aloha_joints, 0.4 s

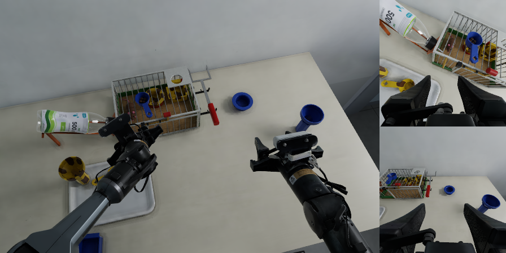R joints 1 54 -31 -4 11 4, 304 -302 258, 89 -1 -46, 0 -100 1, 75. L joints -42 118 -91 40 49 -90, 432 48 154, 64 11 -76, 36 -92 17, 53. Camera 68 -40 864, 46 -10 -88, -21 -98 0
[-0.735, 2.065, -1.580, 0.699, 0.860, -1.573, 0.53, 0.018, 0.949, -0.545, -0.068, 0.199, 0.078, 0.75]

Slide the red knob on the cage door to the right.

[-0.828, 2.212, -1.740, 0.935, 0.869, -1.631, 0.48, 0.018, 0.949, -0.545, -0.068, 0.199, 0.078, 0.75]
